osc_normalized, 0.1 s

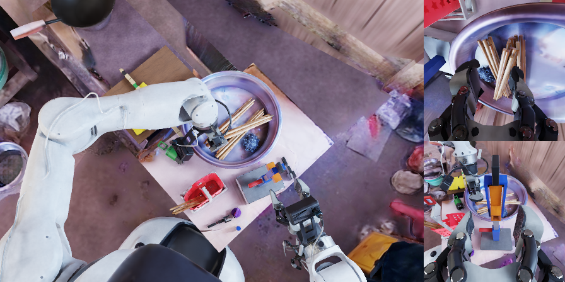R 397 -113 324, 56 79 -26, 82 -58 0, 62. L 454 118 118, -8 -26 -96, 45 85 -27, 42. Camera 236 -1 1176, 19 12 -97, 51 -86 0

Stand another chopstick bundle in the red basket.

[0.000, 0.000, 0.000, 0.000, 0.000, 0.000, -0.04, 0.037, -0.034, -0.011, 0.043, -0.041, -0.034, 0.30]
